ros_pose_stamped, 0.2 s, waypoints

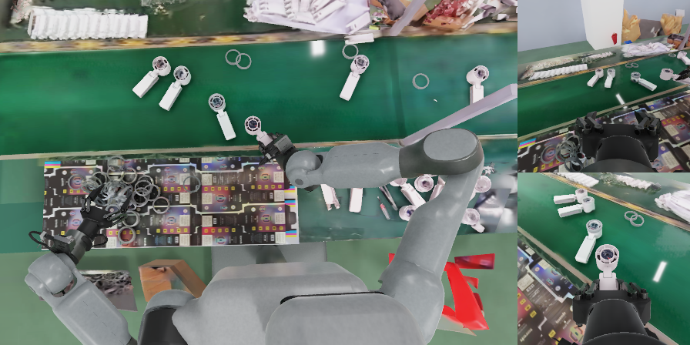R 463 11 71, 47 34 -82, 60 -80 1, 36. L 294 457 213, 75 -29 -59, -37 -93 -1, 89. Camera 199 36 1237, 13 0 -99, -5 -100 0
right_pose: {position: {x: 0.4627, y: 0.0108, z: 0.0710}, orientation: {x: -0.904, y: -0.300, z: -0.290, w: 0.090}}
right_gripper: {position: 0.0359}
left_pose: {position: {x: 0.2935, y: 0.4566, z: 0.2129}, orientation: {x: 0.875, y: -0.169, z: 0.447, w: 0.082}}
left_gripper: {position: 0.0894}

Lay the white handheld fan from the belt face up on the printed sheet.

right_pose: {position: {x: 0.4357, y: 0.0163, z: 0.0693}, orientation: {x: -0.901, y: -0.311, z: -0.285, w: 0.097}}
right_gripper: {position: 0.0151}
